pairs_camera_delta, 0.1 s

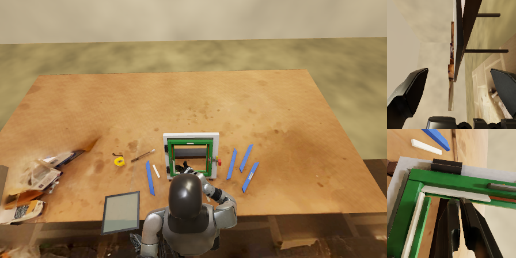R -94 213 964, -71 -20 67, -17 -88 -44, 4. L -303 542 877, -70 -59 40, 1 56 83, 82. Camera 1034, 0 -55 -84

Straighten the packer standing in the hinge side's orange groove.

R: position x=-3 y=+0 z=-4 rotation rx=+0.7 ry=-0.6 rz=-0.4 grip=-1 | L: position x=+0 y=+0 z=+0 rotation rx=+0.1 ry=-0.1 rz=+0.1 grip=+1
